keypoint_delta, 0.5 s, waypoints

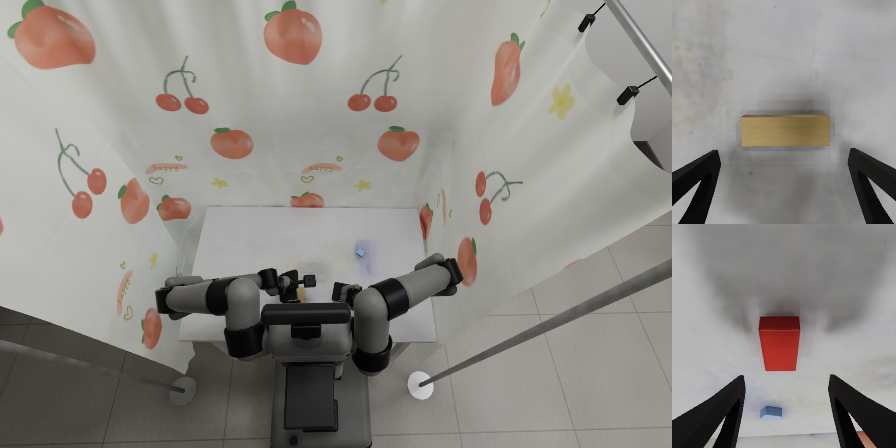R 63 1318 450, 7 92 38, -98 -1 19, 58. L -132 1324 448, 30 95 4, 14 0 -99, 89. Camera 1370, 1 87 50, 100 -1 0

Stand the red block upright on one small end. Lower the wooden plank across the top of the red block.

R510537515507500495498502497 L512531501498499505500500496
